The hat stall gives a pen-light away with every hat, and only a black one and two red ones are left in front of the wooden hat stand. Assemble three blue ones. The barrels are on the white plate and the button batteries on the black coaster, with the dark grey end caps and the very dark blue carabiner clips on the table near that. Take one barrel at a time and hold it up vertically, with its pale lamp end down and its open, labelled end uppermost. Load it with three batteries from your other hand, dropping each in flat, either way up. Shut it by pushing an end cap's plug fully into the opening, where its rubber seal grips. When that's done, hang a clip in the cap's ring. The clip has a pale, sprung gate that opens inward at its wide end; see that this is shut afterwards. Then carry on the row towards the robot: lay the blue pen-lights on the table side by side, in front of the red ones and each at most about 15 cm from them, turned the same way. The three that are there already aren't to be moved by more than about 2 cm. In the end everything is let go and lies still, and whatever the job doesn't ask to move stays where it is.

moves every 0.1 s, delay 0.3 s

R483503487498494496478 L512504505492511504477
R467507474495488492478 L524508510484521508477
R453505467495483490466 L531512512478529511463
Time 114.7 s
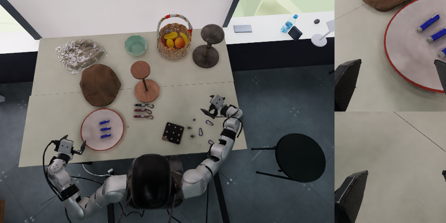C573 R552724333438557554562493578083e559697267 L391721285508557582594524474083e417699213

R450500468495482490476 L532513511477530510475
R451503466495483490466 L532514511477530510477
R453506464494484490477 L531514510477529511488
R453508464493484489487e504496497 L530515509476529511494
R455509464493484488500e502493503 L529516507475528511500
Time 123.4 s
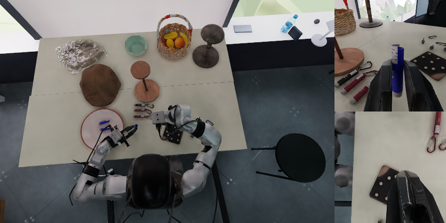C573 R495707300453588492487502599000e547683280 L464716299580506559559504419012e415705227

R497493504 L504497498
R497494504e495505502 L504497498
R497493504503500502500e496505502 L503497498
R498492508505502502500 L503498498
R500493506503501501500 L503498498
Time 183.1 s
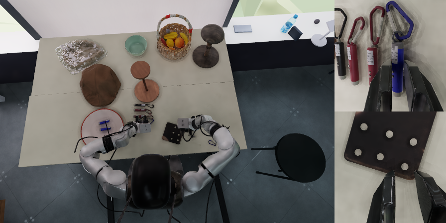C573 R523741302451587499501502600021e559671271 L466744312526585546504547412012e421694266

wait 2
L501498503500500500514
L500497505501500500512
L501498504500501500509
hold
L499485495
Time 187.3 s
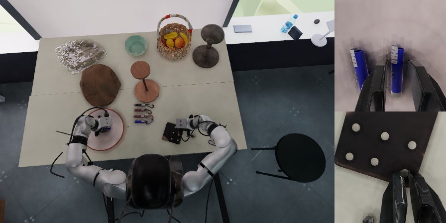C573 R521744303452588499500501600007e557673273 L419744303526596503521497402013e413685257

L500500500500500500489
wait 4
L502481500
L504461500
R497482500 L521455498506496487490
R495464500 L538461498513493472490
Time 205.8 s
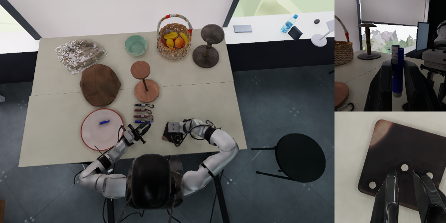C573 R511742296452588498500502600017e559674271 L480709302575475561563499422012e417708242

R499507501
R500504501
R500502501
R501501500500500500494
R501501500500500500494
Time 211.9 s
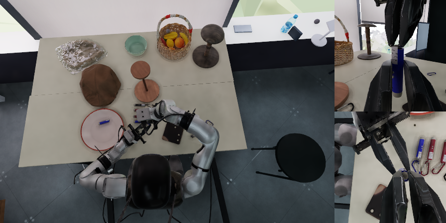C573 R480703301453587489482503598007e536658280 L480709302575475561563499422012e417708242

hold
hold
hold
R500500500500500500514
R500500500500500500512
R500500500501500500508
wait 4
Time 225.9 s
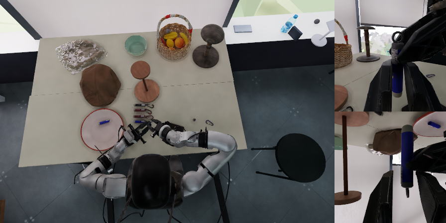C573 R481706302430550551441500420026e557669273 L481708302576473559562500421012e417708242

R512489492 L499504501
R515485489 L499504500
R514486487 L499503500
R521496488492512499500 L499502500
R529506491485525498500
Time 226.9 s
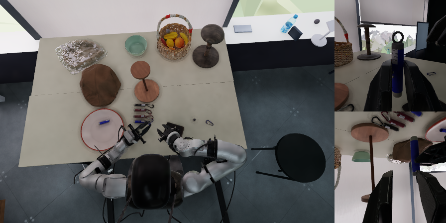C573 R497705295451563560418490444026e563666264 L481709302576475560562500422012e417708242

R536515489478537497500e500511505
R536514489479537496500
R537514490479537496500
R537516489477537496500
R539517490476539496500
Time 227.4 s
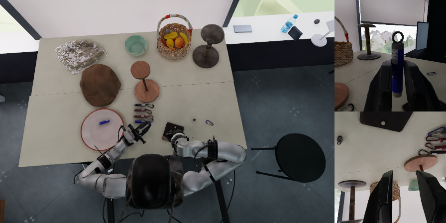C573 R511711292486583554401486495026e564668264 L480709302576475560562500422012e417708242

R539517490479539503500
R539517490483539510500
R537516490488539517500
R533515491491537520500
R531514492493536521500
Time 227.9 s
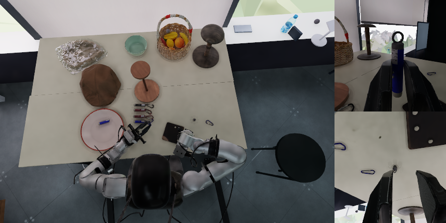C573 R527717289510596525413496550026e565669261 L480709302576475560562500422012e417708242

R531515493493536522500
R531515492493536523500 L501500500500505500490
R532515492493536523500 L501500500500510500490
R533515492493537523500 L500500500500513499490
R533515493493537523500 L499499500500513499490
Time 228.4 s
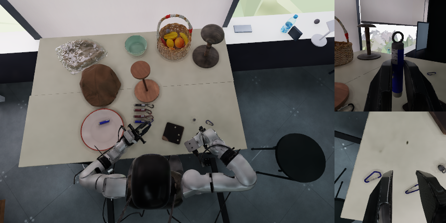C573 R542724285492599511457486589026e570666244 L480709302576475560562500421012e417708243

R534515493493538522500 L499499500500514499490
R533514493493538522500 L500498500500514499490
R529516494494532518500 L499499500500514499490
R525518496495526514500 L499499500500514499490
R516522497497516508500 L500500501500514500490
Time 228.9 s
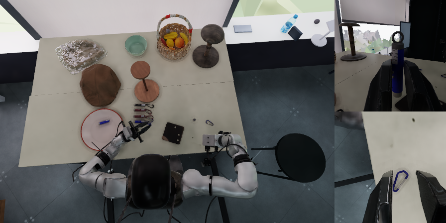C573 R557731282463592513519494598026e570666239 L481709302587475542544500410012e417707247

R511525498499509503500 L500499501500514499490
R506517498500504500500 L500499501499509499490
R506508497 L499499501499504499490
R506502497
R506501497 L500498501
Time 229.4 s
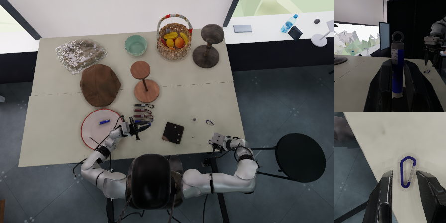C573 R562740282454587517538502592026e571669243 L481709302593475525526499403012e419706251

R505501496 L500498502
R504501496 L500498502
R503501497 L500498501
R503501498
R502500499
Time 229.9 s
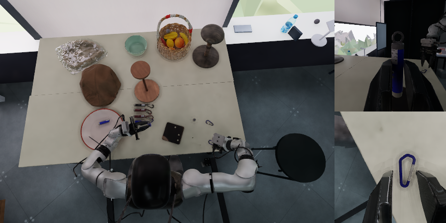C573 R563741282455587518539501592026e571670243 L481710302594475523524498403012e419706252

hold
hold
hold
hold
R500504501500498501500
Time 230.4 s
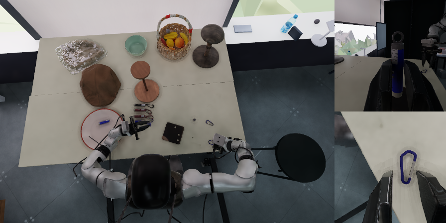C573 R564741281456588518541502591026e571670243 L481710302594475523524498403012e419706252

R501507502500496501500
R502509502500495500500
R502508501500495500500
R501506500500496500500
R501507500
R500507500
R500506500
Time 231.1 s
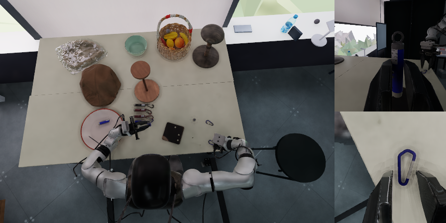C573 R564744282454587516536502593026e571673246 L481709302594474523524499403012e419706252

R500503500
hold
hold
hold
R499501500500500500474
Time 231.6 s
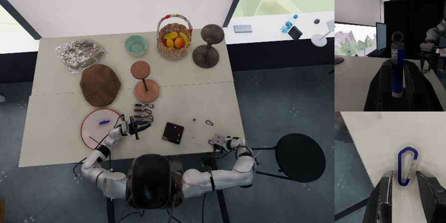C573 R564745282454587515535502594026e571674247 L481709302594474523524499403012e419706252

R500501500500500500474
R500500500500500500486
R500501500499500500490
R500501499499500500490
R500501499500500500490
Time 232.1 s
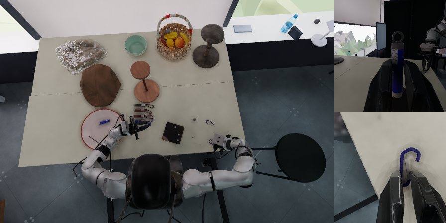C573 R564745282454587515534502594011e571674247 L481709302594474523524499403012e419706252

hold
hold
hold
hold
R497482500
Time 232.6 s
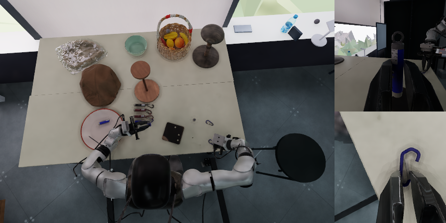C573 R564745282454587516534502594011e571674247 L481709302594474523524499403012e419706252

R493464501499498500490
R474456506500490500490
R457462510500483500490
R446466511500478500490
R444467512500478499490
R444466513501478499490
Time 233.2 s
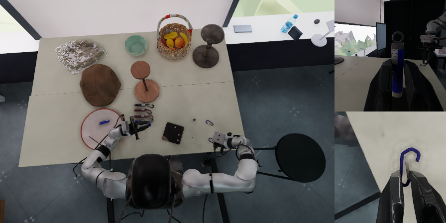C573 R557733284452587512527502596011e571669243 L481709302594474523524499403012e419706252

R443466513501478499490
R444465513501478499490
R445465513501478499490
R446465514502479500490
R446464514502480501490
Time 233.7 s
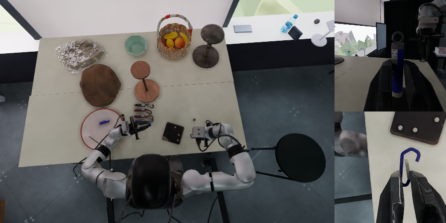C573 R533720288452587495495503600011e569668250 L481709302594474523524499403012e419706252

R446463514502480501490
R446462514502480501490
R446462514502480501490
R446461515502481502490
R450466515503482502490
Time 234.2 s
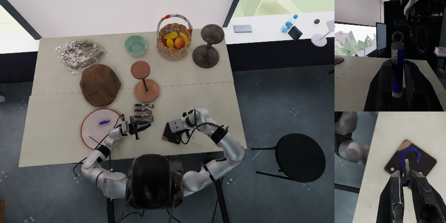C573 R511709292456588480465504594011e561668267 L481709302594474523524499403012e419706252

R454471514503483502490
R468488508504489502490
R479502502504495502490
R491503500504498502490e497495499
R493499498503498501490e497493499
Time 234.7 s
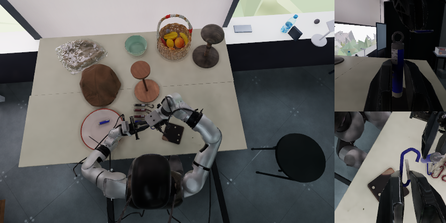C573 R487698297464587466440506579011e541665281 L481709302594474523524499403012e419706252

R496494499502498501490
R496492499502498502490
R496491500502498502490
R496491500502498502490
R497492500
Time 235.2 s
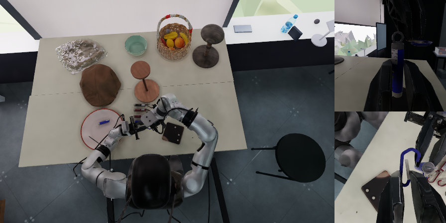C573 R486702297464587468440505580011e538665282 L481709302594474523524499403012e419706252

R498495499
R499497499
hold
hold
hold
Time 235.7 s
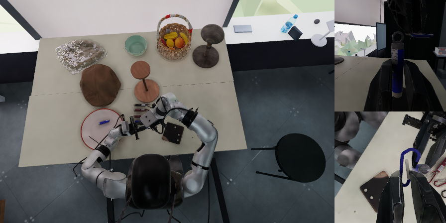C573 R485700297463587469439502579011e537664282 L481709302594474523524499403012e419706252

hold
R499501502
R499503505
R499503508
R500504509
R500504510
R501504508e495495500
R502504506e497495499
R503503503
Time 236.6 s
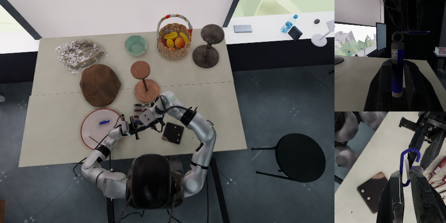C573 R484699298462587468438502578011e536664283 L481709302594474523524499403012e419706252

R502503502
R501502501
R501502502
R501501501
hold
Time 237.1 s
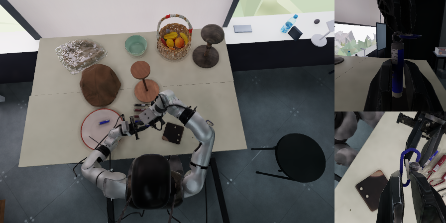C573 R484700300463587468438502578011e534663283 L481709302594474523524499403012e419706252

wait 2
R501500501
hold
R503500502
R505500502
R506501502
R507501502
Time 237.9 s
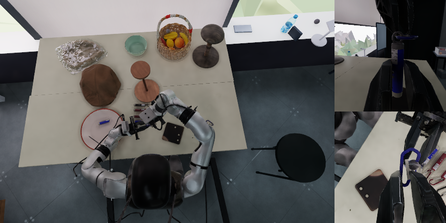C573 R484700301463587469439502579011e534663283 L481709302594474523524499403012e419706252

R505501501e501494498
R503501501e500494498
hold
hold
hold
